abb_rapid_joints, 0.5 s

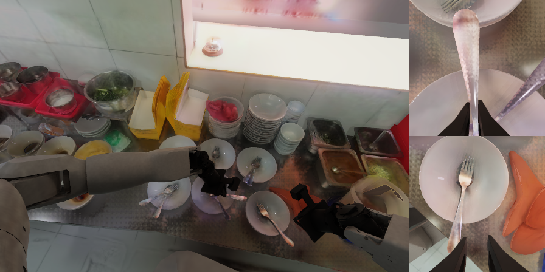R joints -57 -63 96 122 -72 -48 -16, 398 -146 169, 20 28 -94, 82 -57 1, 21. L joints 30 50 -67 -98 8 20 48, 428 105 70, -5 -54 -84, -100 9 0, 9. Torso joints -79. Base. Head 21 53. Camera 132 78 834, 56 21 -80, 36 -93 1
T_ROB_R: MoveAbsJ [-57.3,-63.0,96.0,122.2,-72.4,-48.4,-16.3], vmax, fine, tool0;
T_ROB_R: g_MoveTo 21.4;
T_ROB_L: MoveAbsJ [30.0,50.5,-67.4,-98.2,7.9,20.4,47.8], vmax, fine, tool0;
T_ROB_L: g_MoveTo 8.6;
Set_torso [-78.5];
Set_base [0.0,0.0,0.0];
Set_head [20.7,53.4];

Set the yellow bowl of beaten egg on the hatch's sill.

T_ROB_R: g_MoveTo 22.6;
T_ROB_L: MoveAbsJ [29.8,50.4,-67.5,-98.0,7.8,19.8,47.5], vmax, fine, tool0;
T_ROB_L: g_MoveTo 22.8;
